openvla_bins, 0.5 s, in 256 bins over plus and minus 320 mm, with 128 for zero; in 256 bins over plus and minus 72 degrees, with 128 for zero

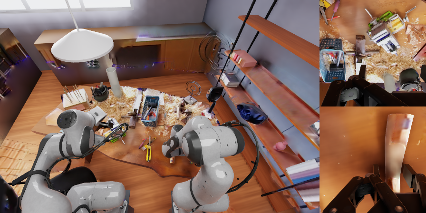R 110 371 1123, -3 69 72, -100 -5 1, 47. L -338 118 824, -3 21 98, -100 -2 -2, 89. Camera 1114, 3 -64 -76

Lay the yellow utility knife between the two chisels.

95 115 110 134 126 128 156 128 128 128 128 128 128 255
